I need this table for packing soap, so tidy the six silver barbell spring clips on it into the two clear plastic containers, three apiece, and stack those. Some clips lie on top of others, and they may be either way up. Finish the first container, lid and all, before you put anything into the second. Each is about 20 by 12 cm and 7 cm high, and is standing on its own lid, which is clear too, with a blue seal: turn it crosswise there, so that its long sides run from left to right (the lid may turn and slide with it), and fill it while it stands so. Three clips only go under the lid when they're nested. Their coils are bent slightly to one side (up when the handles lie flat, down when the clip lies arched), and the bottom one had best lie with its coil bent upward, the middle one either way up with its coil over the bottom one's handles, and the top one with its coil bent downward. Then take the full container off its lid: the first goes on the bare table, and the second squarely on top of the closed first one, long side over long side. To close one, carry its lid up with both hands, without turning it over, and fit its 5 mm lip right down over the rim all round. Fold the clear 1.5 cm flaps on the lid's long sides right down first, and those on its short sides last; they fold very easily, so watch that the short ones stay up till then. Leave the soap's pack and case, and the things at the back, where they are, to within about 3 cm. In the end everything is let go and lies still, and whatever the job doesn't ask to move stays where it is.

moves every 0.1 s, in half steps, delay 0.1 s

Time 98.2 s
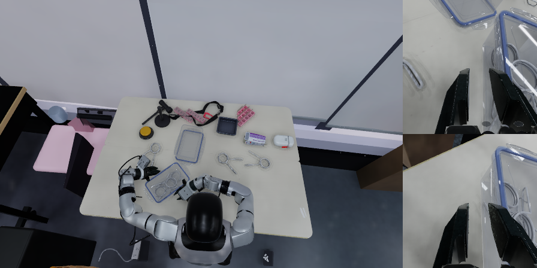C560 R469778323426559469441465573022e546746319 L445778358573556538563466430022e428740299

R505500497 L497502503
R508500492 L494504508
R510492491 L489500513
R511484485 L486494516
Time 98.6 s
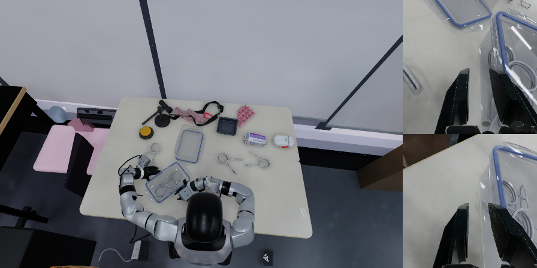C560 R470778323424559472444463574022e547746318 L446778358577554535559462428023e429740302

R511468485 L481484515501496506500
R507452486 L483474515501496506500
R505444497498498500500 L485462512501496506500
R506446507498500499500 L482452511502494508500
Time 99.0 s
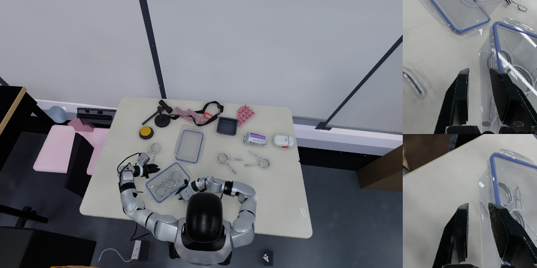C560 R471774322425560473444463574022e549744319 L445774360577554535558462428023e430739303

R506466538497508495489 L483456492502494508495
R505482561494514491489 L486460477502492508495
R506496573493518489493 L487464472504490507500
R511496576493518489493 L491466465504490509491e472450439
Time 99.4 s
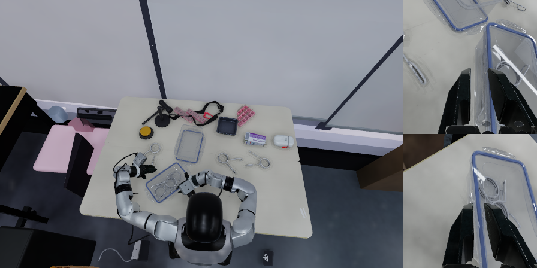C560 R472769330426563478447466578013e548740321 L442769356574558535562463431019e426734298

R514496579493518489493 L489470455505490511491e474436432
R516496580493518489500 L491470449507490513495
R513496559494512493500 L501470473512492505500
R519496557494512493496 L501462481516494506490
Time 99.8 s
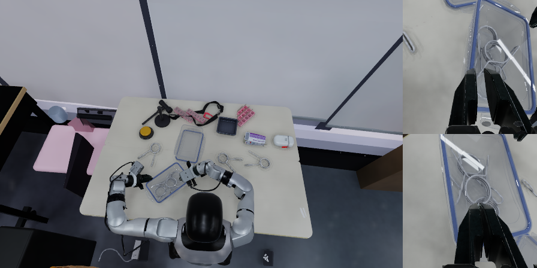C560 R474769344428568485455471584001e544736323 L439769343568565535568463437010e422725286

R523494564494514493500 L494468477517492510490
R525494572494516491500 L488470468516492514500
R523496558494514493500 L490458492522494515500
R517498533495508497500 L482480486515494517500
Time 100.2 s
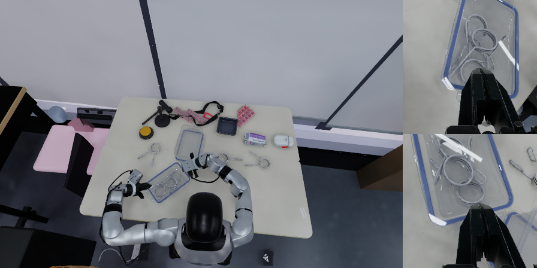C560 R477769355430570489462476589000e540734324 L439767334566565539571464439000e422721275

R509496512 L481496480508494516500
R502494500 L480504476504492516500
R499494496 L481504482504494516500
R499494496 L480504487503494514500
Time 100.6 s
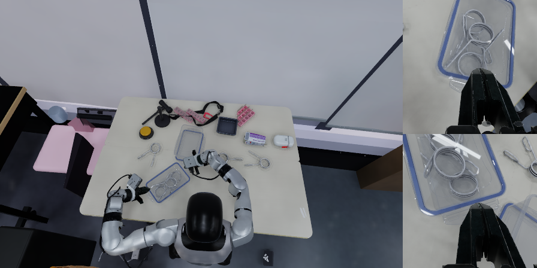C560 R479769358430571491465478591000e538733324 L439766329562567541574469440000e422723268

R499494496 L481504490503494512500
R500494498 L481506490502492510500
R500496498 L481506490502492510500
L481506490502492510500
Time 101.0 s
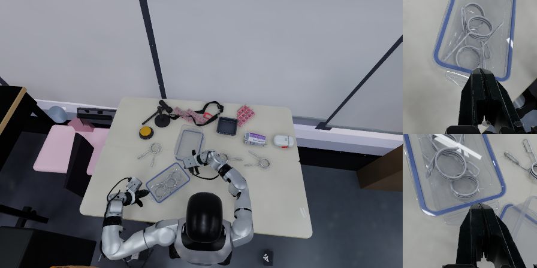C560 R478769357430571490464478591000e538733324 L438767326560568542575471440000e423724265

L482504492503494512500
L483504498502494510500
L482502503504494509500
L483502504504494507500
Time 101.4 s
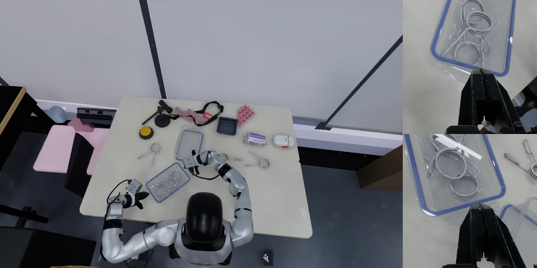C560 R478769357430571490464478590000e538733324 L438768324559569543576472441000e424724262

L483502504502494508500
L483500506502496508500
L483500506502496508500
L487500505501496506500
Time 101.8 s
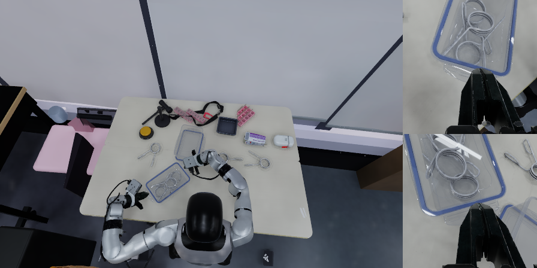C560 R478769357430571490464478590000e538733324 L437768324558569543576473441000e424724262

L490500502
L494500501
hold
hold
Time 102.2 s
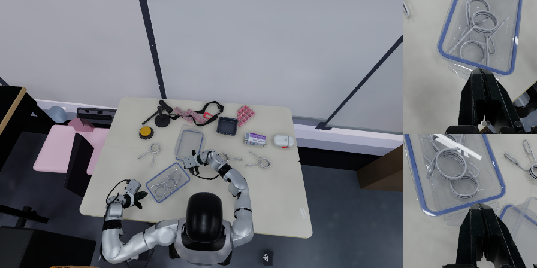C560 R478769357430571490464478590000e538733324 L436768324555570545578475442000e424724262

hold
hold
R504514501 L506516500
R507526504 L510530499
R507528504 L512530497
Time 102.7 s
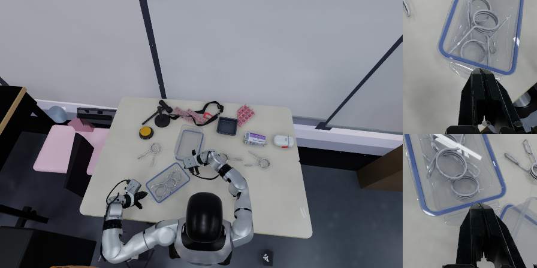C560 R479770357430570489464478591000e538733324 L436770325555571545578476443000e424724262

R505528503 L507528494
R505528503 L503526495
R502524501 L501520496
R502520500 L500518498
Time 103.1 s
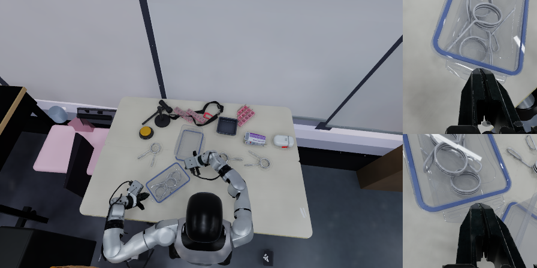C560 R479773358429570489464478591000e538735324 L437773324555571544578475442000e424726262

R500520498 L501518498
R497522497 L502518500
R494520493 L507514502
R494516491 L510512506
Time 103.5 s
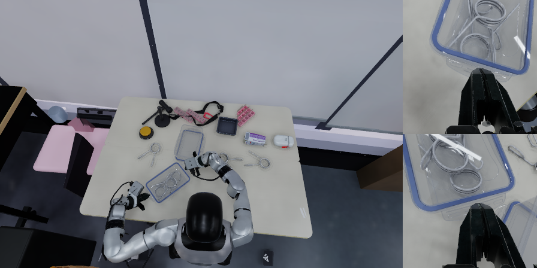C560 R479775358429570490465478591000e537736324 L437776325555571544578476442000e424727263

R493514489 L511508503
R496512491 L509504502
R496508491 L510502499
R496508491 L510500499
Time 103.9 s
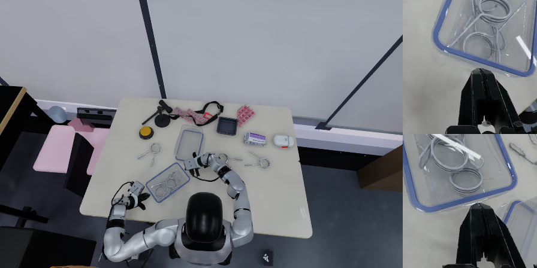C560 R479776358430570491465477591000e537736323 L437777325554572545579476444000e424727263

R496508491 L510498499
R496508493 L508498500
R496506493 L508498500
R497506495 L508498500
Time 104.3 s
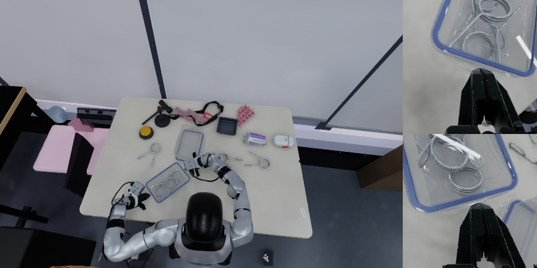C560 R479776358430571491465477591000e537737323 L437778325553572545579476444000e424727263

R496504493 L506498500
R496504493 L507496502
R498504492 L506496500
R499504494 L506496500
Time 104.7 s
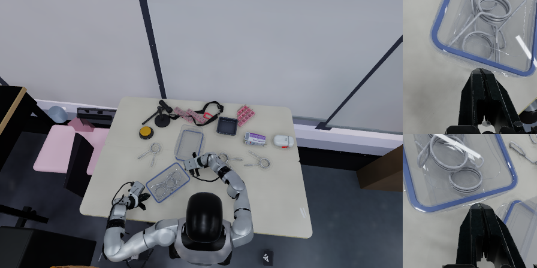C560 R479776358430571492465476591000e537737323 L438778325554572544579476444000e424727263

R499504494 L505496503
R496504493 L505496503
R496504493 L503496503
R496504493 L503496503
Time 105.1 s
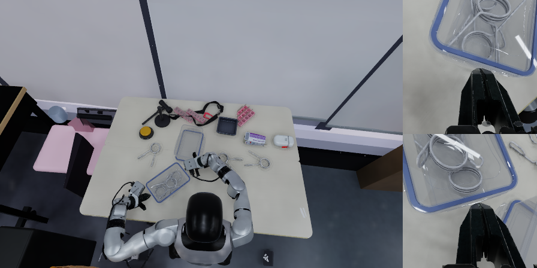C560 R479776358430571492465476591000e537737323 L438778325554572544579475444000e424727263

R496504493 L503496503
R499504494 L503496503
R499504494 L503496503
R500502498 L502498501
R502500501 L500500500
R505500505 L497500497
R508500506 L492500494
R515498511 L483494490
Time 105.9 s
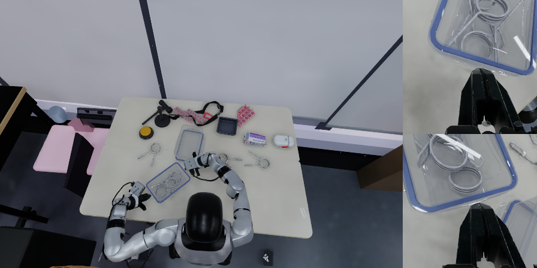C560 R479776358430571490464476590000e536736323 L438778324555571544578474443000e424728263

R522494513 L474492486
R523478519 L467486486501496506500
R522464523 L465482486500496506500
R520448528502512501514 L470464489500496506514
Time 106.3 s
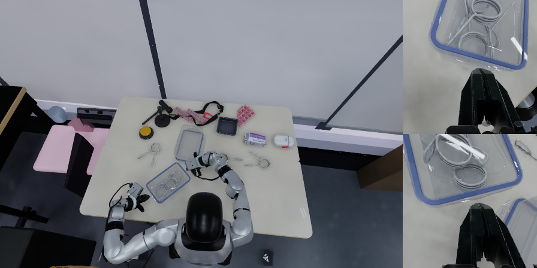C560 R481776358431571487461479590000e536736324 L437775323558569544576474441000e424727262

R517440527500518502506 L471448493500494506505
R512452524499528502505 L475452525502484508513
R508468525499536502500 L484460560508476506509
R505480521499534502500 L487478561505474505508
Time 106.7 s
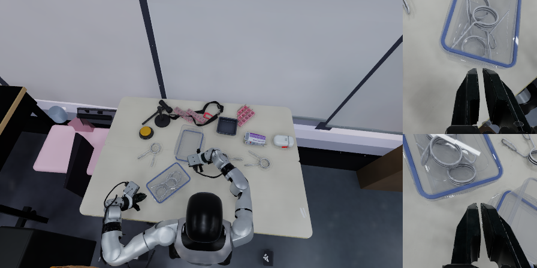C560 R484770361431572494470480593005e540733324 L435767324555569547578477443011e424724261

R507486521499532502505 L487492563505472505521
R508488523499532504505 L485502570506470507520
R510486524499534504500 L487506580506468507512
R510486522499528502500 L483512556501472506500
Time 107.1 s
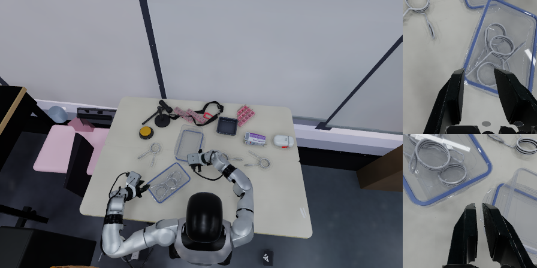C560 R484769362431572504486481597009e543733324 L435764337547567558585482451034e422724268

R510486522499528502500 L483518554499472504521
R512488524499530502500 L483520564501470506521
R512486524499532504500 L485520578504468507512
R514486521501526504500 L481522556501472506500
